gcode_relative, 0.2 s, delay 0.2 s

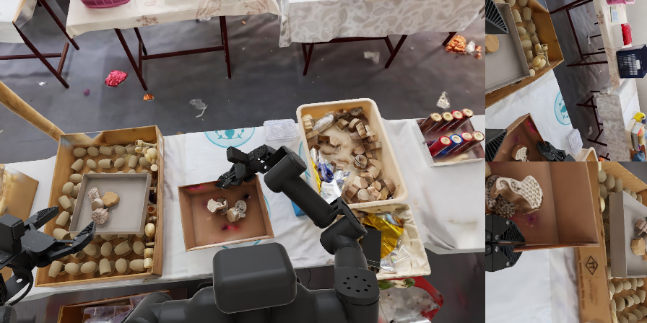R 437 95 142, -16 74 -65, 99 9 -14, 3. L 267 435 434, 75 -31 -58, -39 -92 -1, 108. Camera 56 3 1185, 41 0 -91, -4 -100 -2

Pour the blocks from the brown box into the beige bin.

T1 G91 G1 X1.5 Y-2.0 Z3.5 A-0.1 B0.1 C0.0 S0.0
